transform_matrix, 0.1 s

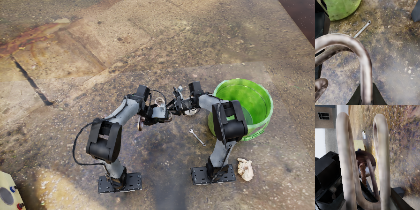R 318 -28 308, 0 95 -30, 9 -30 -95, 35. L 266 0 290, -9 -66 -75, -97 23 -8, 7. Camera -161 39 1161, 51 -2 -86, -8 -100 -2
right matrix: 0.996 0.092 -0.002 0.318 0.030 -0.301 0.953 -0.028 0.087 -0.949 -0.303 0.308; gripper: 0.035
left matrix: -0.226 -0.969 -0.094 0.266 -0.718 0.231 -0.656 0.000 0.658 -0.081 -0.749 0.290; gripper: 0.007

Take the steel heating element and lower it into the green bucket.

right matrix: 0.995 0.095 0.014 0.317 0.018 -0.325 0.946 -0.027 0.094 -0.941 -0.325 0.309; gripper: 0.026
left matrix: -0.228 -0.969 -0.094 0.266 -0.717 0.232 -0.658 -0.001 0.659 -0.083 -0.748 0.290; gripper: 0.040
